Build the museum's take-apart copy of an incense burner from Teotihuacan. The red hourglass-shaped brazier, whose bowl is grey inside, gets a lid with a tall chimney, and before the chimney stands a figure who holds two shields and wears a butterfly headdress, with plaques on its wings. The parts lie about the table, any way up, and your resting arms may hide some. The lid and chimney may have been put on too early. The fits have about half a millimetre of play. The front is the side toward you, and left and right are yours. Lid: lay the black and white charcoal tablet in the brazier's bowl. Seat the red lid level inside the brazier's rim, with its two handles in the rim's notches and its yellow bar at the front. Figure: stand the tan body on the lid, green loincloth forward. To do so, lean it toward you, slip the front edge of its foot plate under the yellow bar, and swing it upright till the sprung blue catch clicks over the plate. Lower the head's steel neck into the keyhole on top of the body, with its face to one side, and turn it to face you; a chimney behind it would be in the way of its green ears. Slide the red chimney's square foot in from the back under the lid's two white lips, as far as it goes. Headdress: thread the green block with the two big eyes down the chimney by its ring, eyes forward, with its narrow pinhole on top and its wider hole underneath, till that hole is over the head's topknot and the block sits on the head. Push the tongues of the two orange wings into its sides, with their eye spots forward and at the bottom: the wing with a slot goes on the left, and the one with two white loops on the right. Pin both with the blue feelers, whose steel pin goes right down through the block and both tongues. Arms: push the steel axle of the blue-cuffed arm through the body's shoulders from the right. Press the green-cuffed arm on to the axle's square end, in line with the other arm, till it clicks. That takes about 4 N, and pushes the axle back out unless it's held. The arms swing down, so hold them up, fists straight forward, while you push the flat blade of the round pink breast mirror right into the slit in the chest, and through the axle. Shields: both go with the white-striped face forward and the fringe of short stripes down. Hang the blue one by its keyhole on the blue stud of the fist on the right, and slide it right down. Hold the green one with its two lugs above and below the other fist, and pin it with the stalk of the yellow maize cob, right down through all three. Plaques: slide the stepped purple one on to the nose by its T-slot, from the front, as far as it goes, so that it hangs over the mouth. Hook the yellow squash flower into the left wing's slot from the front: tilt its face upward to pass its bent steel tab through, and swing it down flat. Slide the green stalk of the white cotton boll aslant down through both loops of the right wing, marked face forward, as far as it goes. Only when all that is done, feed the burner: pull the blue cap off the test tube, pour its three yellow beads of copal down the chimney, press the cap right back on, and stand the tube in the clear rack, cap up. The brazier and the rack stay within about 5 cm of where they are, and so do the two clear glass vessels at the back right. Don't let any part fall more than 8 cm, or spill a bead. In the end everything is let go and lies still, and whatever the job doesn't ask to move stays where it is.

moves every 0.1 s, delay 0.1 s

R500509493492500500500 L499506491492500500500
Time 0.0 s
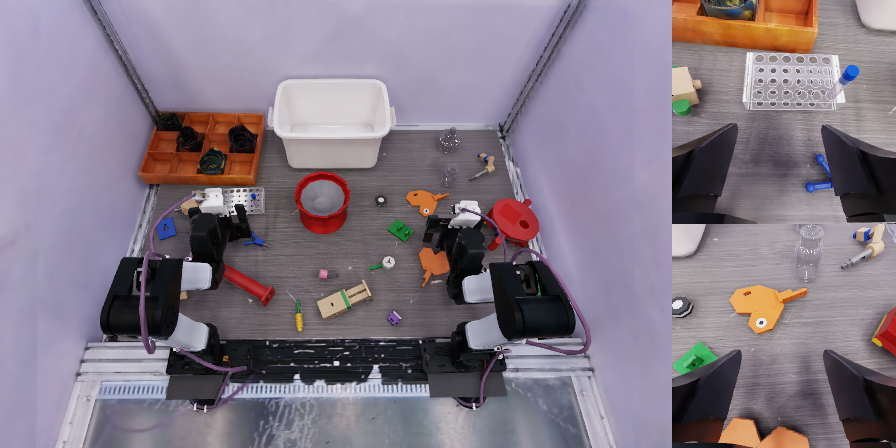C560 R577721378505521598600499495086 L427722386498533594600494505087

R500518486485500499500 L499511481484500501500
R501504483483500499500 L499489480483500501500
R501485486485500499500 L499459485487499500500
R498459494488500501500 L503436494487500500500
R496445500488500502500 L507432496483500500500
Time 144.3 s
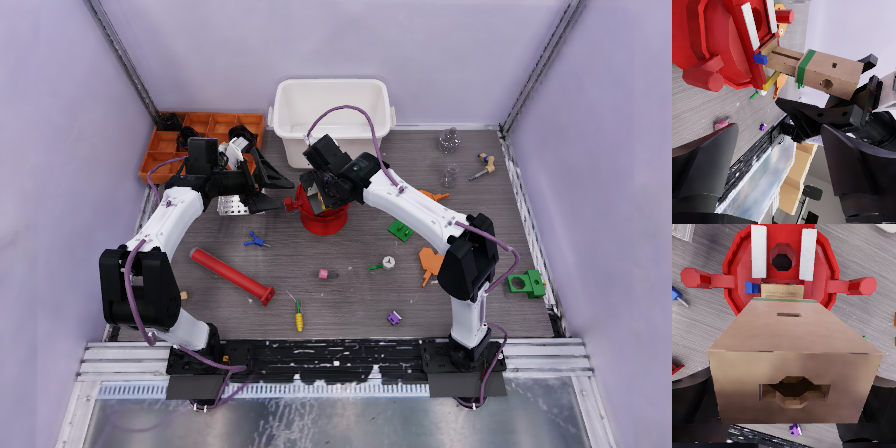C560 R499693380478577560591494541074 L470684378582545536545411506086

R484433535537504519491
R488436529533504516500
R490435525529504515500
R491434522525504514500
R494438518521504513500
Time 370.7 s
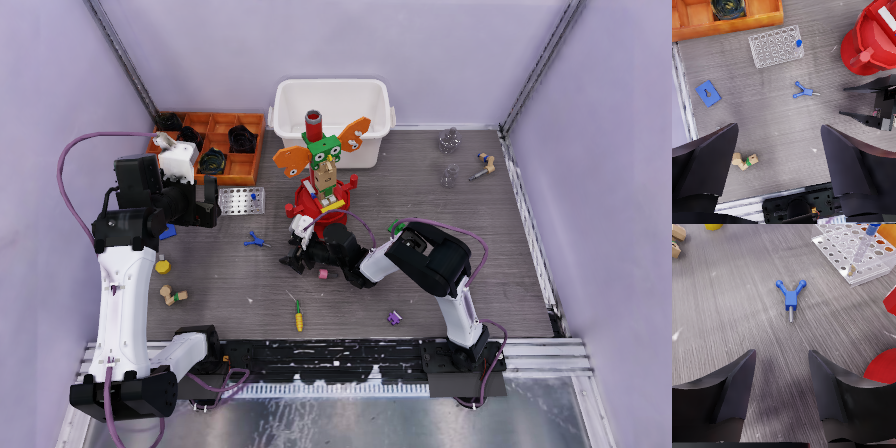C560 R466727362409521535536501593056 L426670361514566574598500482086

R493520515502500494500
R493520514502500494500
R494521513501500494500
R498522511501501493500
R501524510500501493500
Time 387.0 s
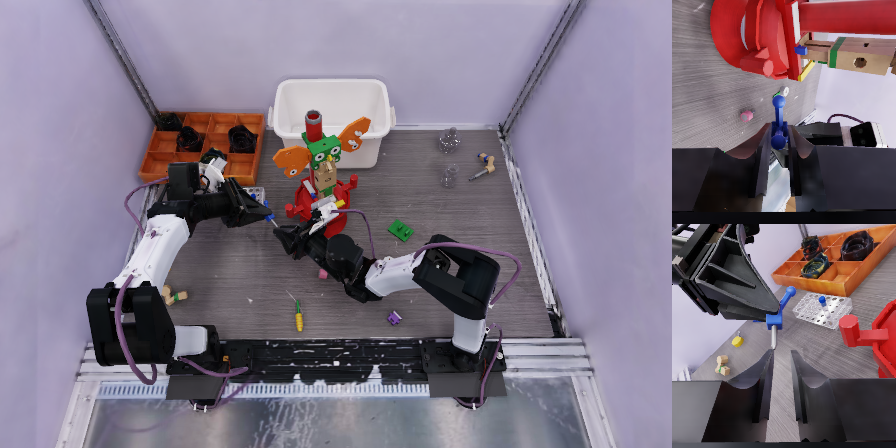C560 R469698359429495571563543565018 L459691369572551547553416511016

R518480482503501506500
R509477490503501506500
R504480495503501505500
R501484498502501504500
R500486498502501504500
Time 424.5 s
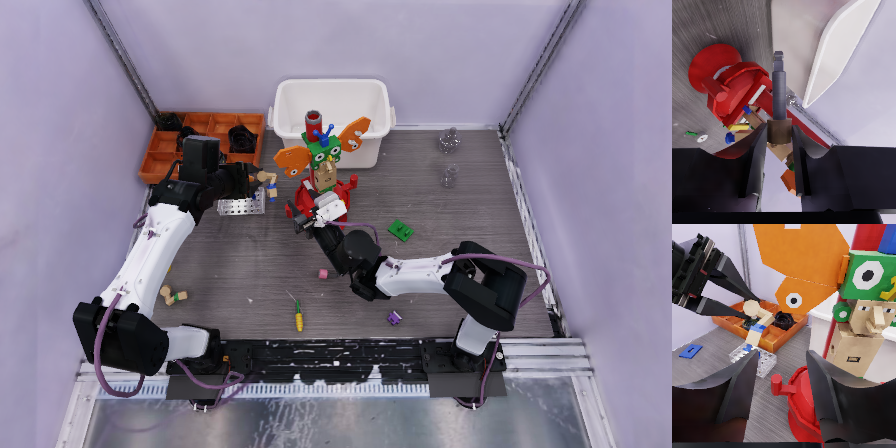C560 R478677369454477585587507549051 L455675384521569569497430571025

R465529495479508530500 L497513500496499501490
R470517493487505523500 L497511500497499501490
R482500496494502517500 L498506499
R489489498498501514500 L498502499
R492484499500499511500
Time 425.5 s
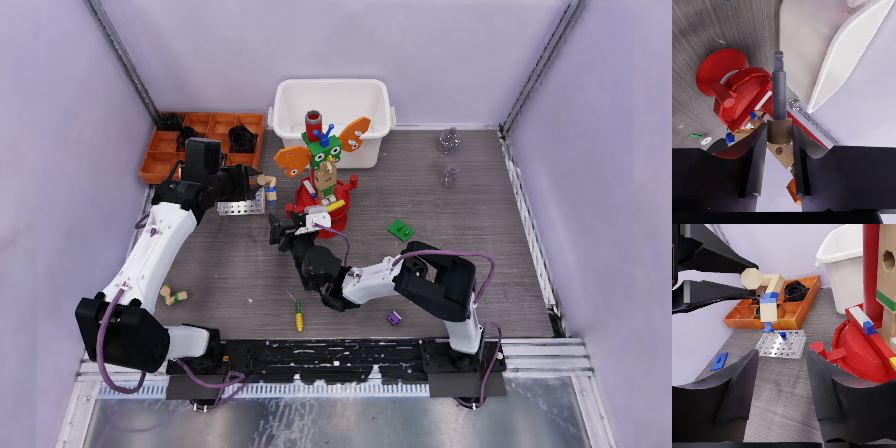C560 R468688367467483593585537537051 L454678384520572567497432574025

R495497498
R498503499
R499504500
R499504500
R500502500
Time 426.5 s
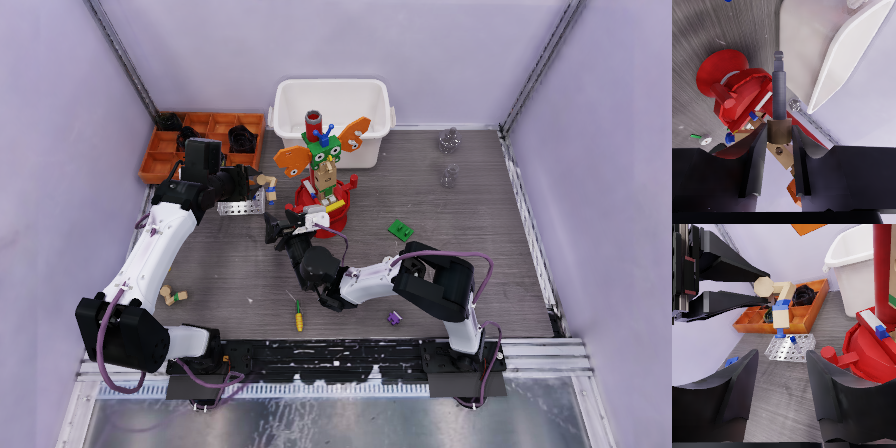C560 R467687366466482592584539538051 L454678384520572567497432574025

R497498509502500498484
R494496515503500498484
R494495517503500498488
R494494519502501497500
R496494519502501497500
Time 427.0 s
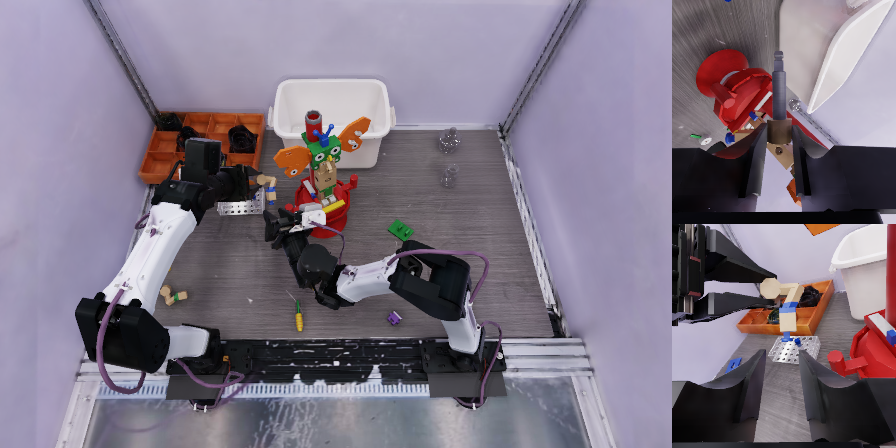C560 R464686368464481591583538540035 L454678384520572567497432574025

R495495519502501497500
R496499516501501497500
R497502515501501496500
R498501514500502496500
R498499514501502497500
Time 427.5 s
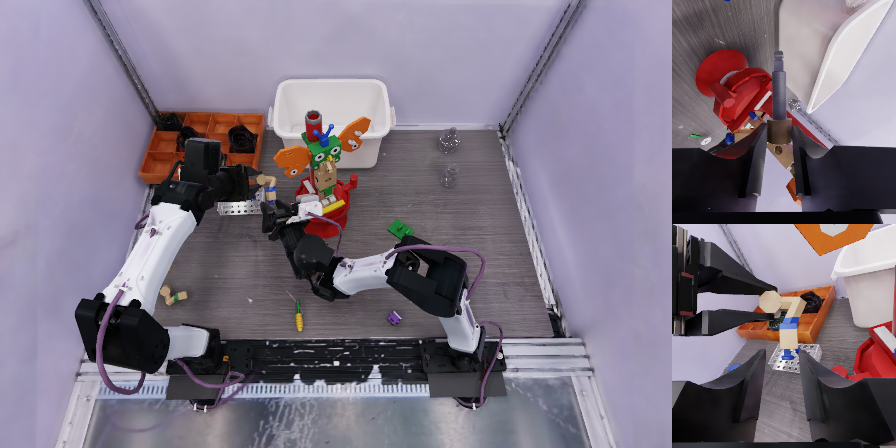C560 R462685373464480591583538541035 L454678384520572567497432573025

R498498515501502497500
R499499513501501497500
R500500511500501497500
R501500508500501497500
R501500507
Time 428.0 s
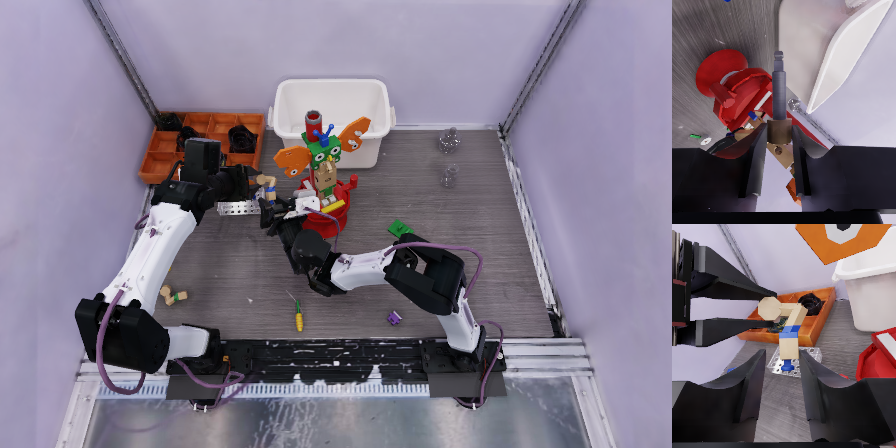C560 R461684375464480591583537541035 L453678384520572567497432573025

R501499507
R502498507
R502498506
R502500504
hold
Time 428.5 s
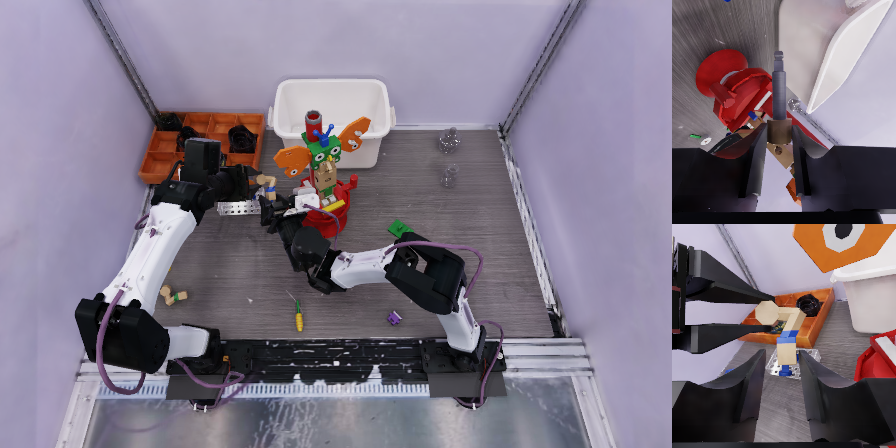C560 R462684376464481591584536540035 L453678384520572567497432573025

hold
R500500500500501500466
R500500500500500500466
R500500500500500500478
R499499499501500501483
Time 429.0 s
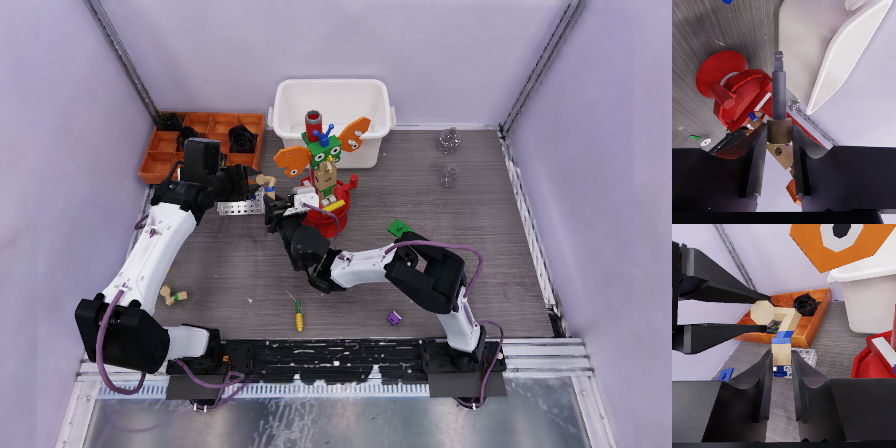C560 R462684377465481592585535540018 L453678384519572567497432573024

R499499499500500501483
R499499499500500501483
R499499499
R499499499
L501500500500500500514
L501500500500500500513
L501500500500500499511
R501496500
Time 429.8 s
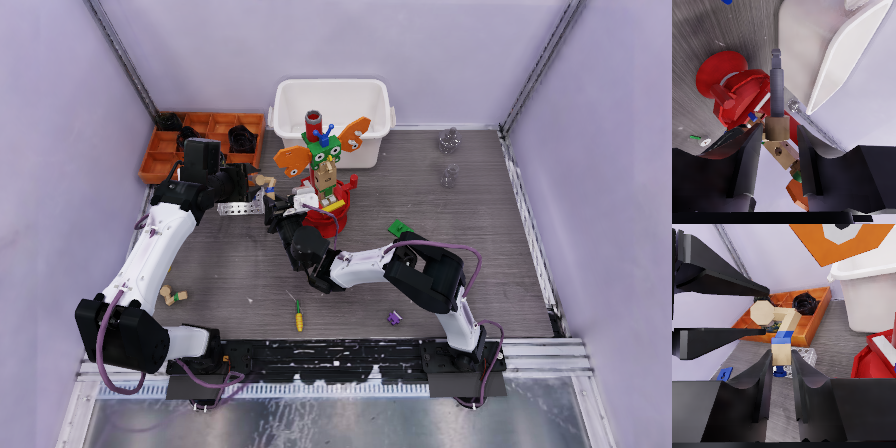C560 R462686377465482592585534540018 L453678385519572567497432573036

R501493500
R501493500
R501493500
R501493500
R502494500 L498496496
R502494500 L497491491
R502495500 L495482483
R501495499 L493477475
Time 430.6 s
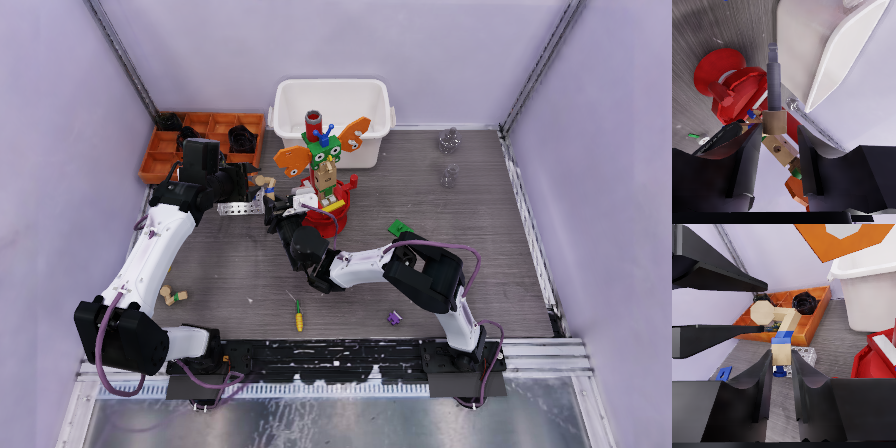C560 R462686377465482592585535540018 L453676383520570568496431572036

R501495499 L493477476
R501495499 L493477479
R502495500 L495484487
R501495500 L496492492
R501495500 L497496496
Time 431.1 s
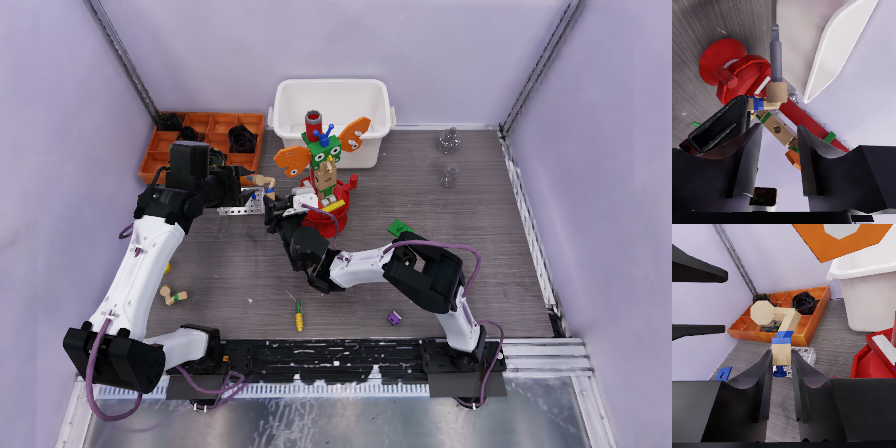C560 R462686377465482592585535539018 L452670376520571568496431573036

R501495499 L498495498
R501495499 L498494499
R501496499 L498493500
R501496500 L498494500
L499498501
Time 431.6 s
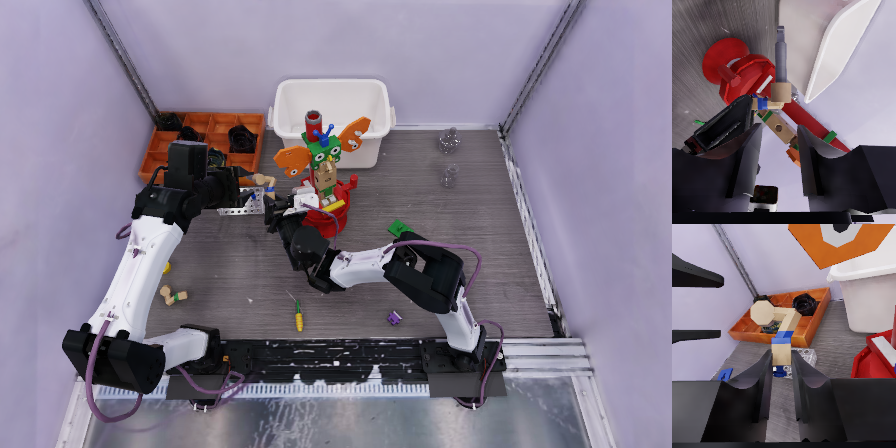C560 R462684377465481592585536539018 L451669376520571568495431573036

L500502500
R500502500 L500503500
R499502500 L500502501
R500502500 L500502502
R500502500 L500501502
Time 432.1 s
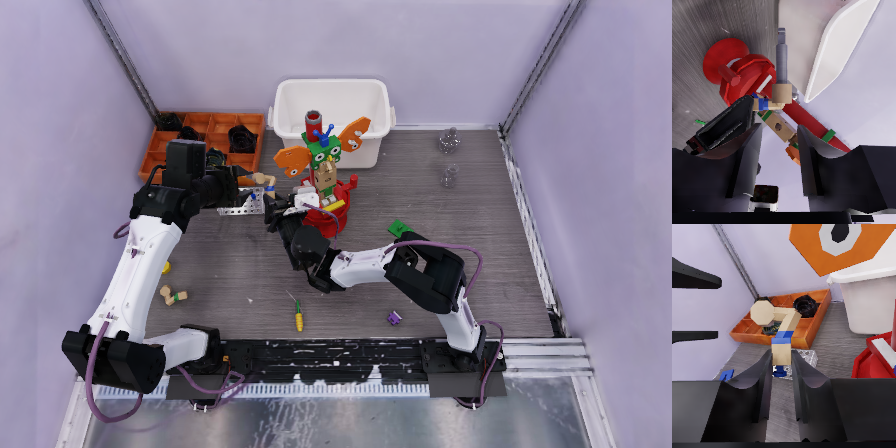C560 R462684377465481592585536539018 L451669376520571567496432573036

R500502500
R499502500
R499502499
R500502500
R504504492501500500490
R508506484502500500490
R516520467502499498490
R522533451501497494490
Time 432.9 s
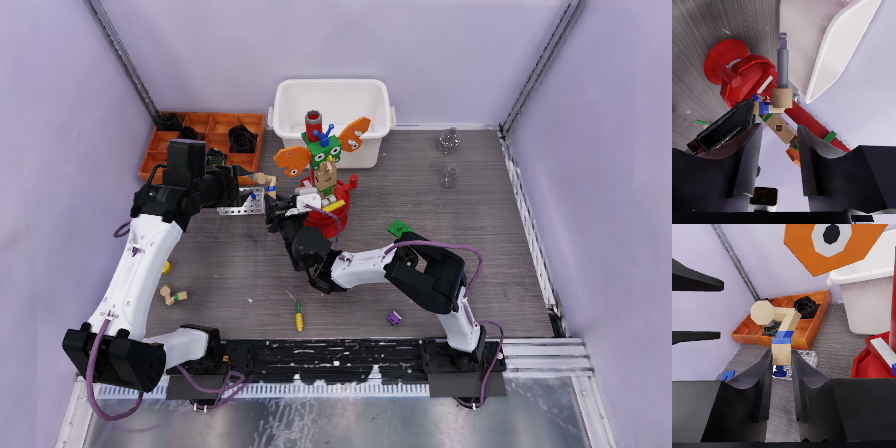C560 R464685375466480592584537539018 L451669376520572567497432574036

R514551431494478492490
R505561420487461492490
R507535448478454503490
R507507476469453512490
R516484495461456518490 L498503502504504511540
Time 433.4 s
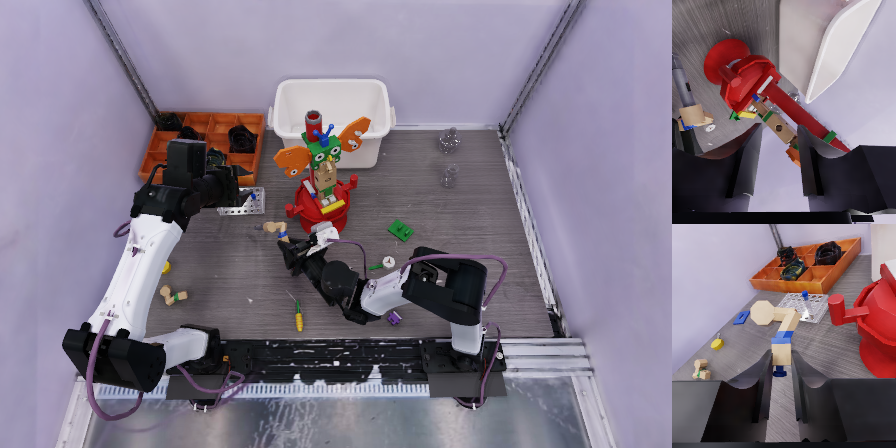C560 R469699354434493575567541562018 L451669376520572567497432574036

R528477500455459519490 L495507504507508521540
R536485479450458515490 L494515502510514534539
R539494462445456511490 L493523501511518544512
R547494449442457508490 L493531497510521550508
R554489443440458507490 L490537493509521553500
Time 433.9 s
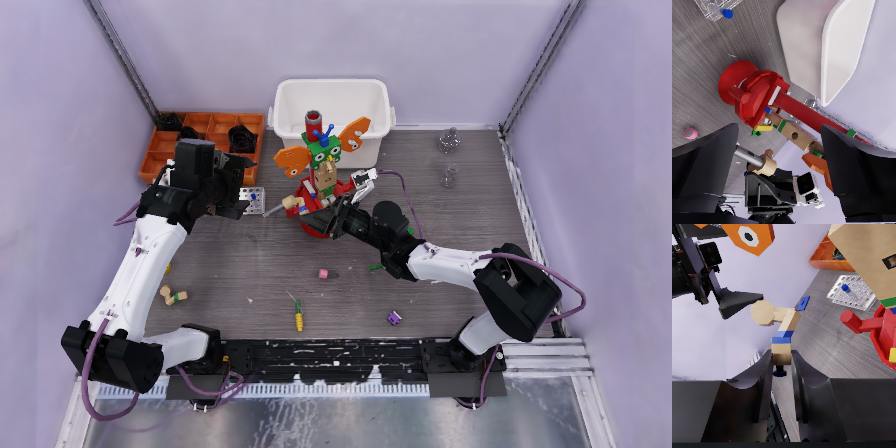C560 R486680359412499547526582550018 L451673376509569572532430564086

R561482443443463507490 L485532491509520555500
R564478444445465506490 L482526491510520556500
R566485473460481506490 L479519491510519556500
R568494502472496505490 L477516491509518557500
R565511531482510503490 L476513489508516557500
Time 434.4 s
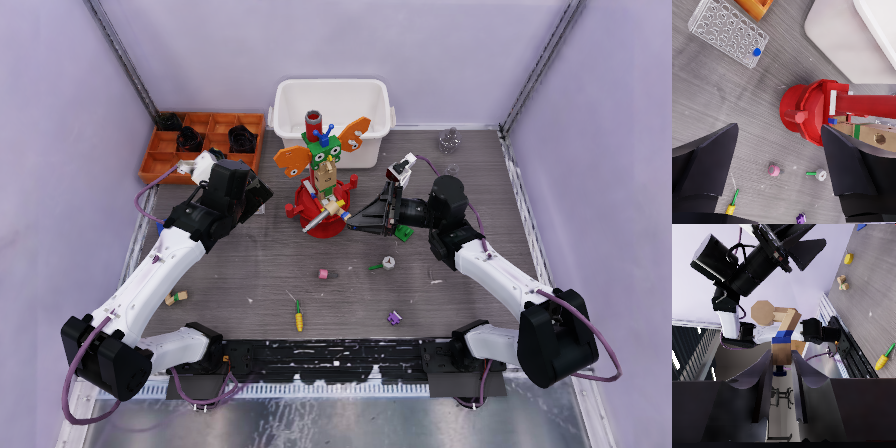C560 R513665349403501524504599515018 L450685372491562578583461540086

R560525546486516501490 L476509489508515557500
R552533555489517501490 L482503491508516557500
R547535563491517502490 L487497495509517556500
R528536572492510502490 L501491503509519554500
R512532577495505503490 L511488509510521553500
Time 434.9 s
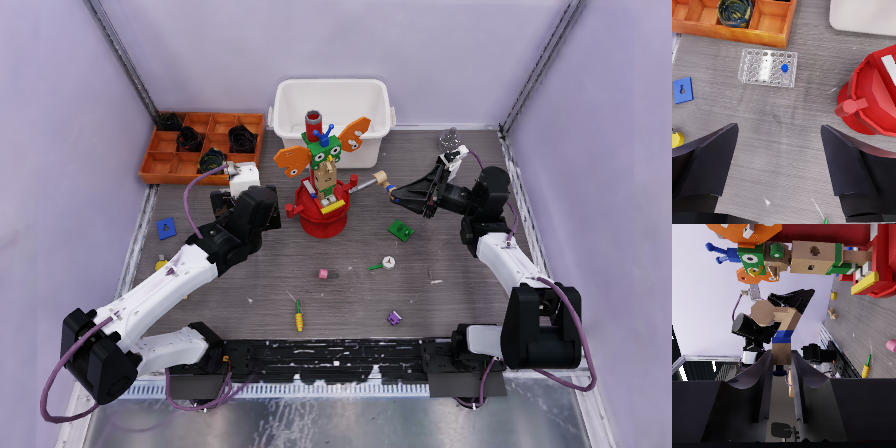C560 R535672370412502548504600503018 L449688369481544588597519512086

R494531577497500502490 L523485514510522552500
R486533573498499502490 L532487517510522553500
R477530546498498501490 L538487514510520554500
R472525523497498501490 L540485511511519554500
R475517504497498501490 L541483504512517553500
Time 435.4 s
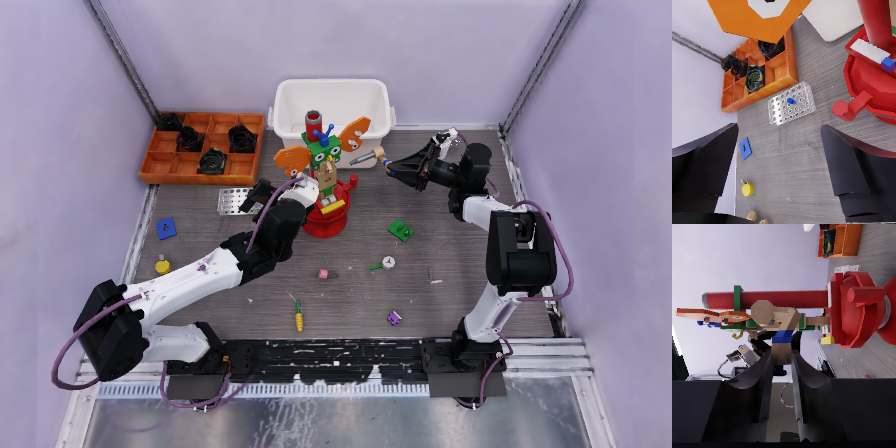C560 R532682393412502547502600500018 L462684375490526596574567490086

R479511497 L540482499513515553500
R488513500497500500490 L540483492514512553500
R494515502496501500490 L540485486515510554500
R497516502495501500490 L539488478514507553500
R497516502495501500490 L537490472514504551500
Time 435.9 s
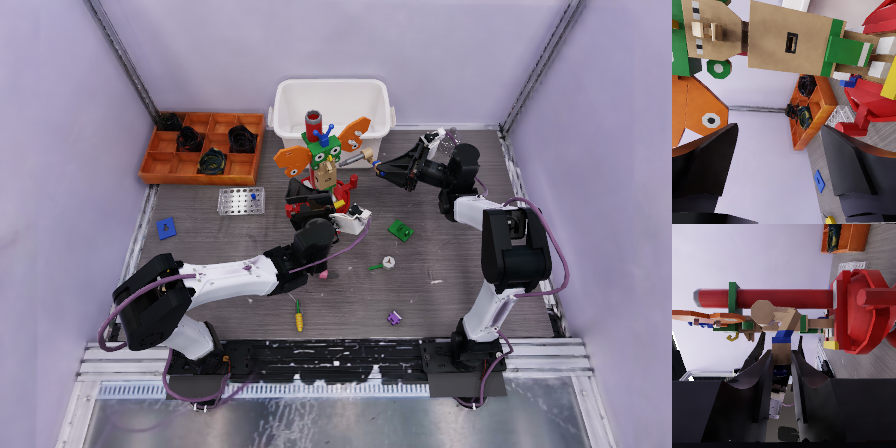C560 R527681392411500545501600503018 L483679374504507600509599493086

R497517502494500499490 L541497469511501536500
R497517502494500499490 L545504469507499523500
R497517501494500499490 L540502475504499510500
R497516501495500499490 L535493482503499500500
R499514501495500499490 L516489489502498496500
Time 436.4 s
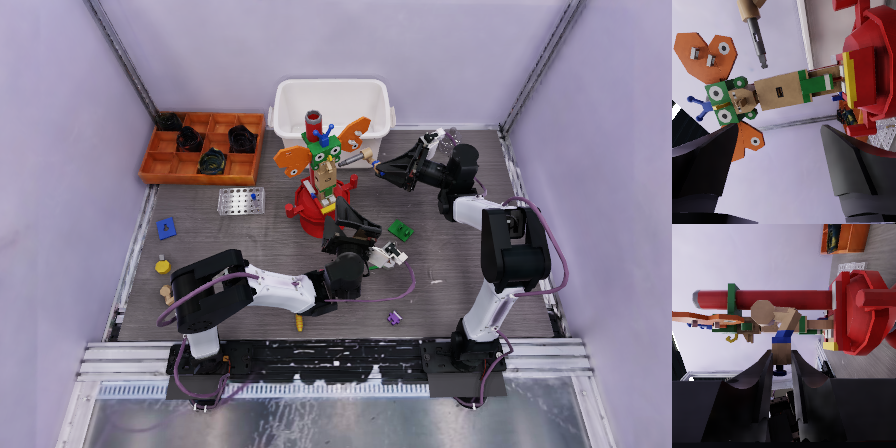C560 R526683393411501545501600501018 L503681365509499600475597503086

R500510500497500500490 L505494494501498496500
R500506499 L498501495
R500502499 L498503495
L499504495
R500497499 L499504495
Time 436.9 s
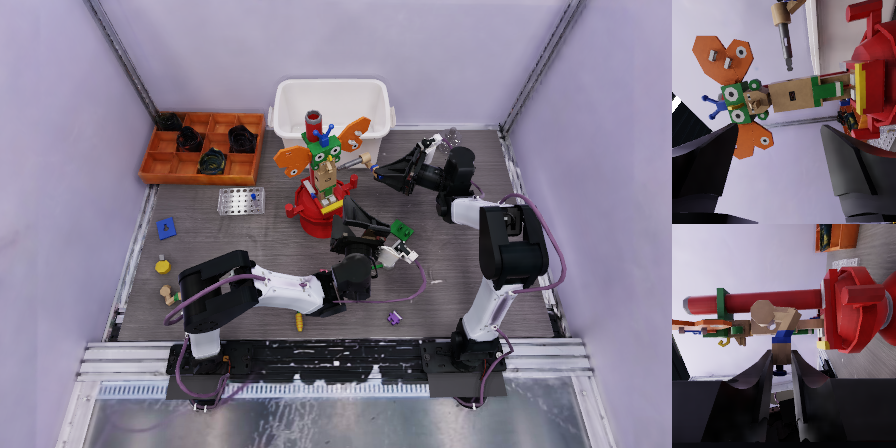C560 R526686393411503545502600497018 L504678364508497600479598504086

R500497499 L499504496
R500497499 L499504497
R500497499 L499504498
R500498499 L499504499
L499504499
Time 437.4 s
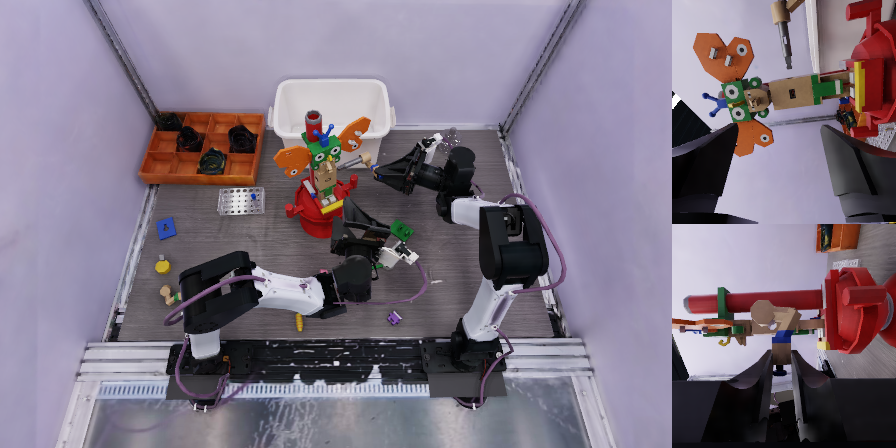C560 R526686393411502545501600498018 L504678363507497600479598504086

L499504500
L499504500
L500502500
hold
hold
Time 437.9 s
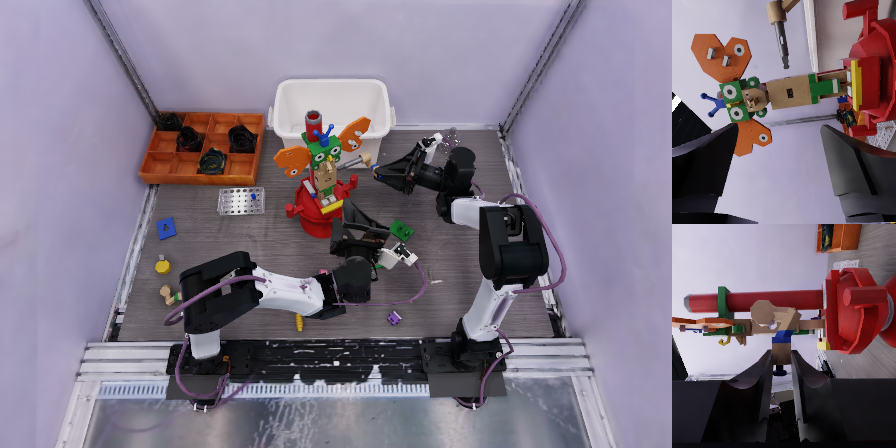C560 R526686393411502545501600499018 L504679363507498600479598504086

hold
R499499499
R498500499
R496500498
R495499497
R495499497
R495498497
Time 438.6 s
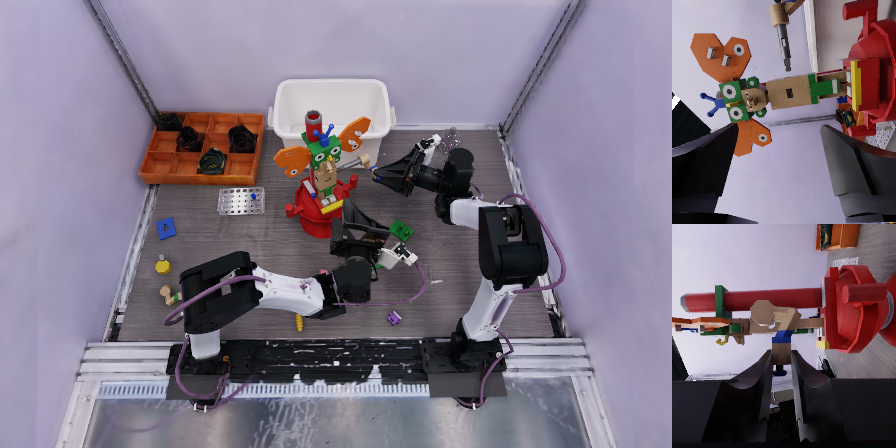C560 R525687392411503545502600497018 L504679363507498600479598504086

R496497497
R496496497
R497495498
R498493499
R499492500
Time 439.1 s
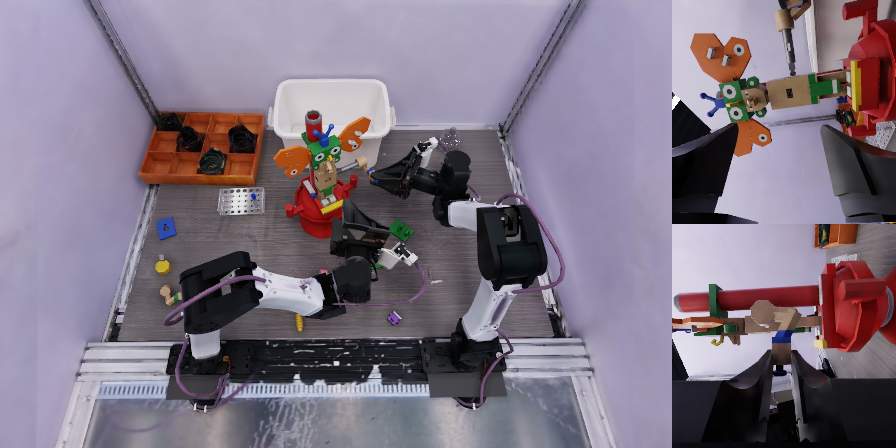C560 R524688391411503545502600496018 L504679363507498600479598504086

R500492500
R500492499
R500492499
R500492499
R500493499
R500494499
R499496500
hold
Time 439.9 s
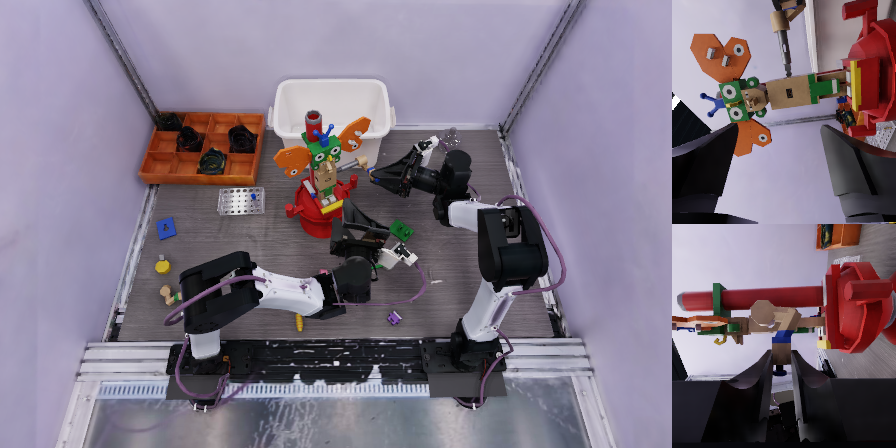C560 R524686391411502545501600498018 L504679363507498600479598504086

hold
hold
hold
hold
R500500501
R499499500
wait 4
R499499499
R498499499
R497499499
R497499498
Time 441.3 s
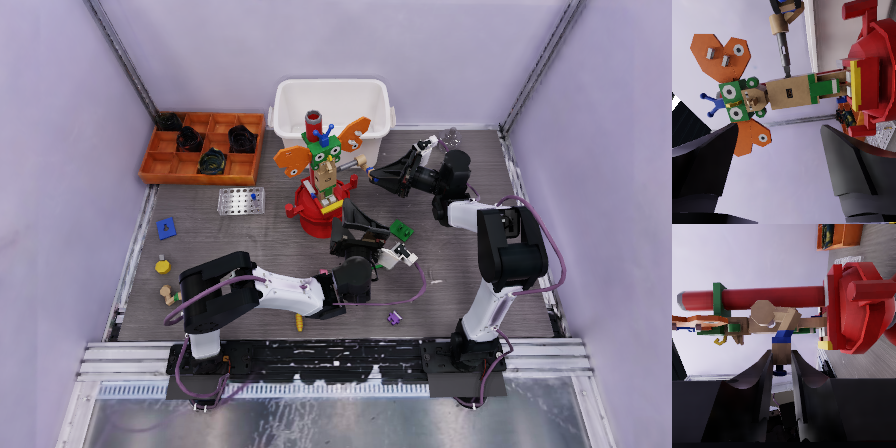C560 R523686391411502545501600498018 L504679363507498600479598504086

R498499499
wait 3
R497500498
R494501497501499500490
R492501496502499501490
R491502496
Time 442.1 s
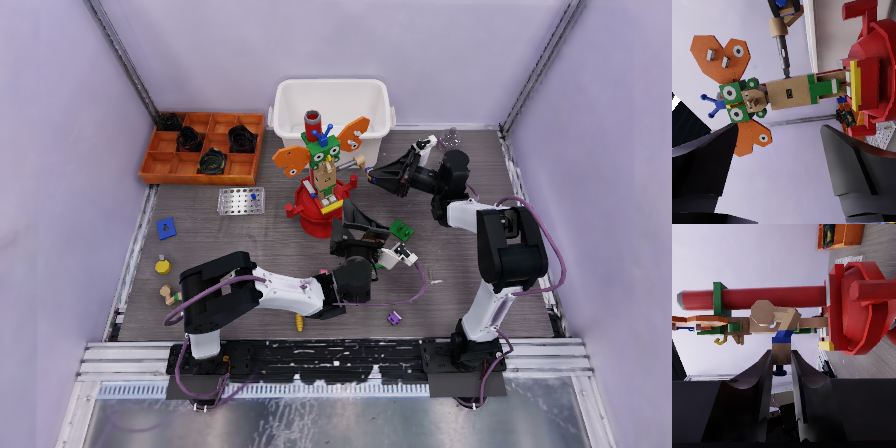C560 R522686390411502545501600499018 L504679363507498600479598504086

R490502495
R489502495
R488502495
R487502494
R486502494
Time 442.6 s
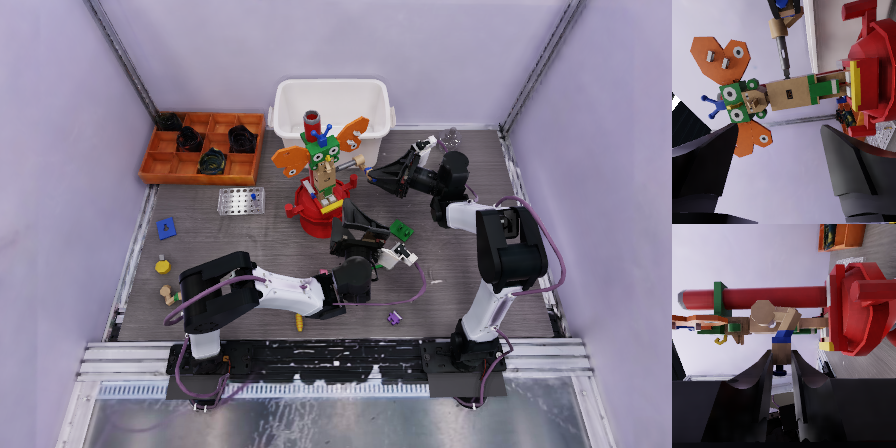C560 R522685390411501546501600499018 L504679363507498600479598504086

R486502493
R487502493
R489503492501497500490
R489503492501497500490
R490503492501497500490
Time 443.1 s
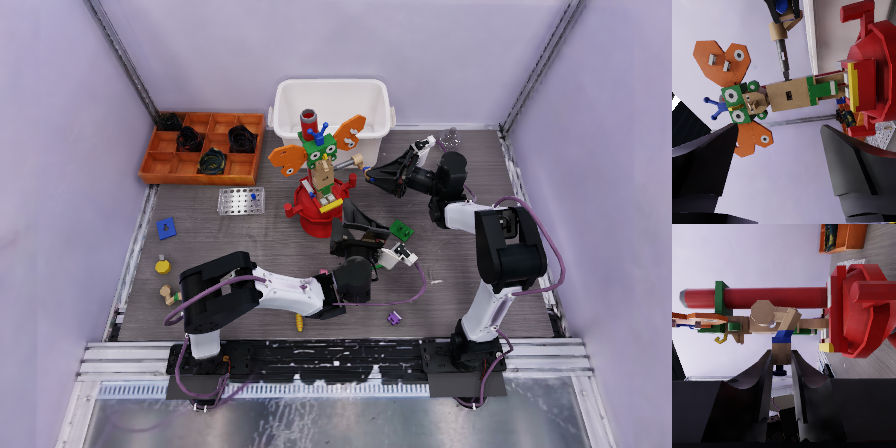C560 R521685391412501547501600500018 L504679363507498600479598504086

R490503492501497500490
R491503493500496500490
R493503494500497500490
hold
hold
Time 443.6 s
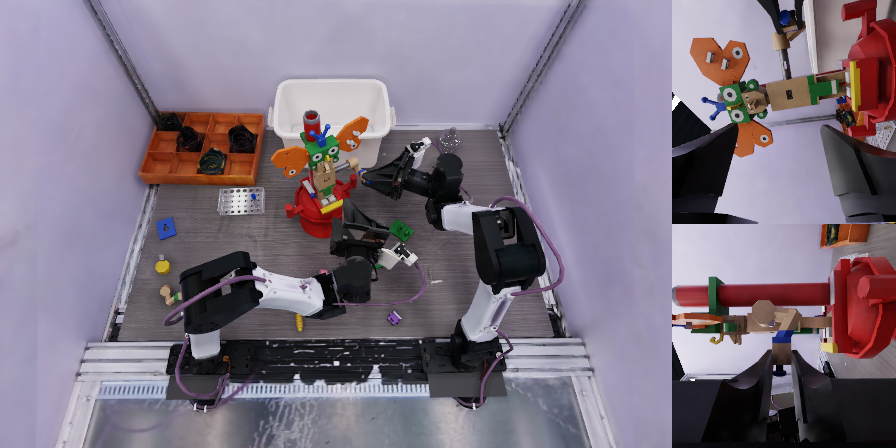C560 R518686389411500545500600500018 L504679363507498600479598504086

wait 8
R502501501
R504501502502500499490
R506501503
R508501504503500499490
R507501504503500499490
R507501504
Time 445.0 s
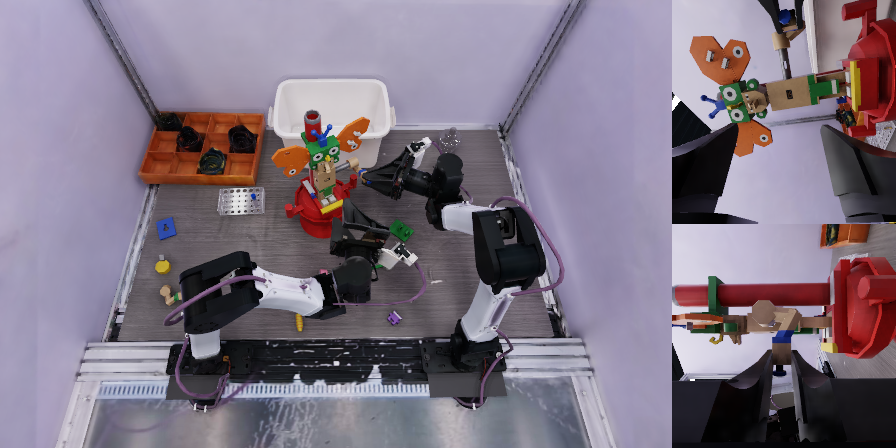C560 R518686389411500545501600501018 L504679363507498600479598504086

R507501504
R507501504
R507501504
R507501504
R506501504
R505501504
R504501503
R504501503
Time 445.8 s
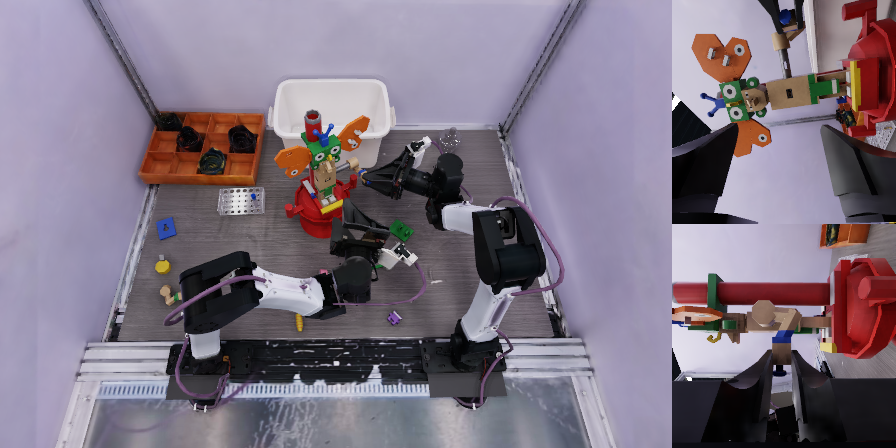C560 R518686389410500544501600503018 L504679363507498600479598504086

R503501503
R501500502
hold
hold
hold
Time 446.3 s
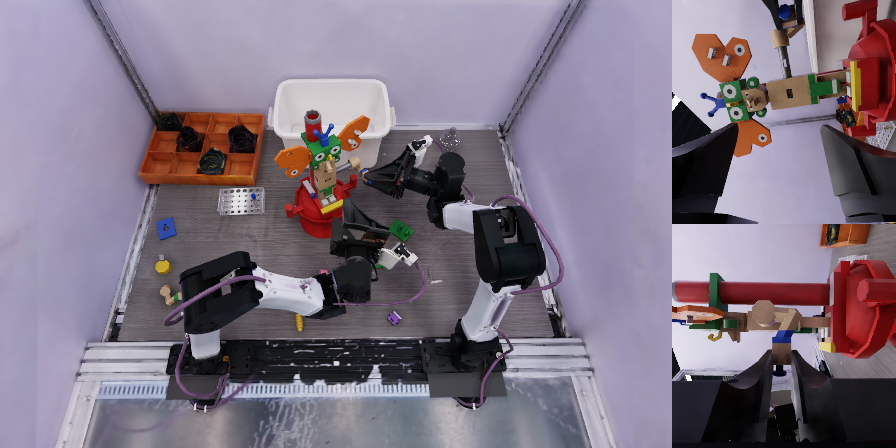C560 R519686389410500544501600504018 L504679363507498600479598504086

R502501502498501500490
R504501502498502501490
R502501501498502501490
R500501501498502501490
R498501499497502501490
R497501499497502501490
R496502498497502501490
R496501498498502501490
R497501498498502501490
R496501498497502501490
R495502497497502501490
R494502496497502501490
R494502496497502501490
R494502496497502501490
R495503496497502501490
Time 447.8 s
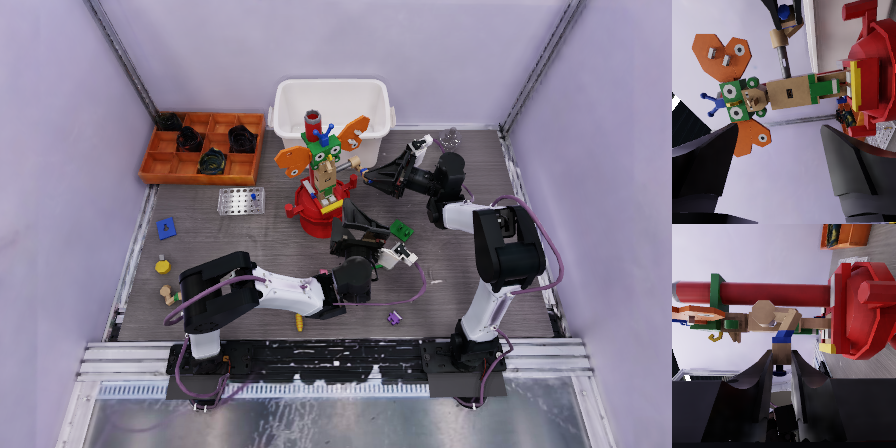C560 R519685389410499544501600504018 L504679363507498600479598504086

R496502497497502501490
R496503497497502501490
R496503497497502501490
R496503497497502501490
R497502497497501501490
R498500497
R499500497
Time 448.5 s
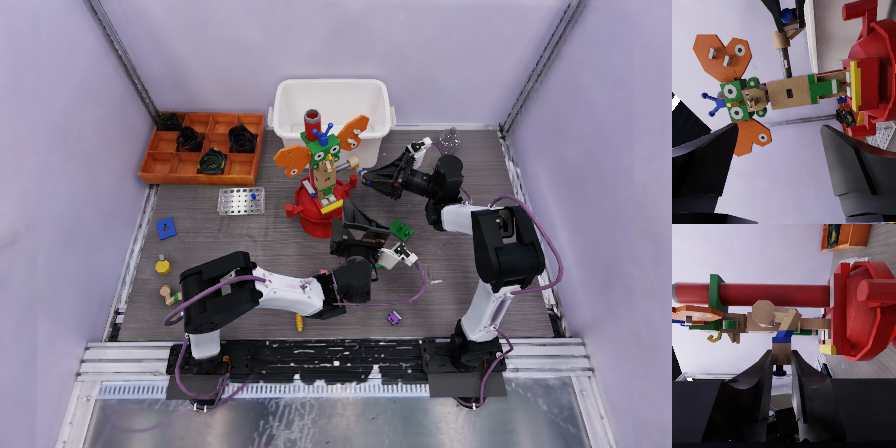C560 R518686389411499546500600502018 L504679363507498600479598504086

R499500498
R499500498
R499500498
R499500498
R499500498
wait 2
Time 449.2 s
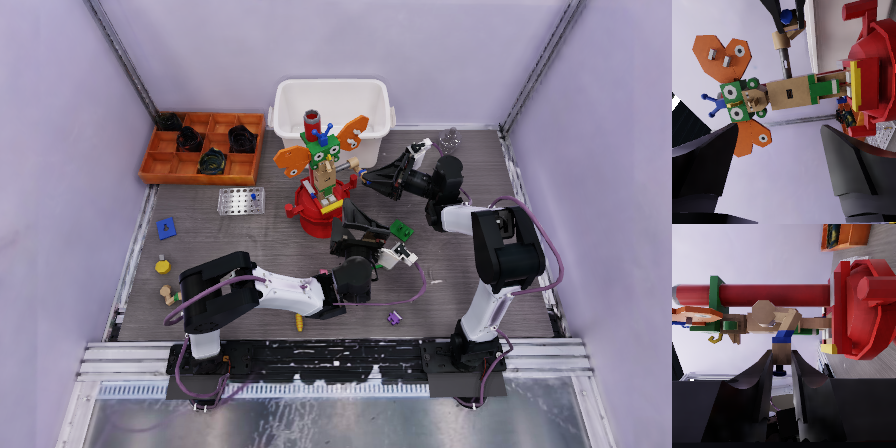C560 R518686389411499546500600501018 L504679363507498600479598504086

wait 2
R500501499
R501501499
R502501499
R502501498
R500501498
R499501497
R499501498
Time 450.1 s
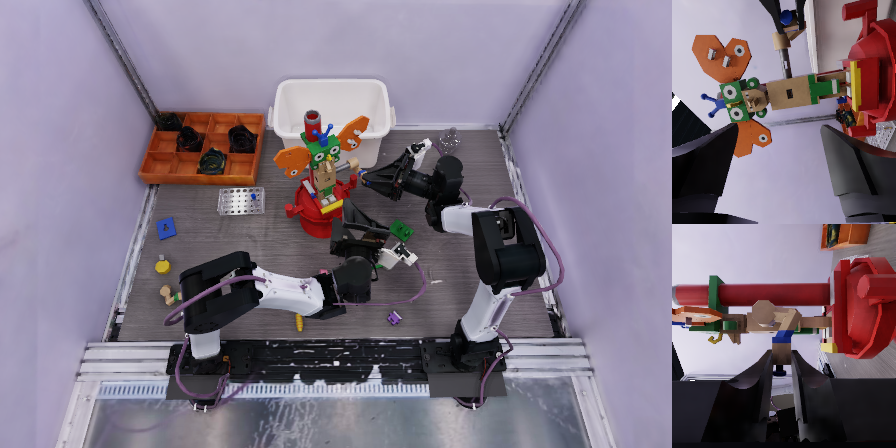C560 R517686388411500545500600501018 L504679363507498600479598504086

R501501499
R503501500
R503501501
R503501501
R504501501
R504501501
R503501501
R503501501
R503501501
R503501500
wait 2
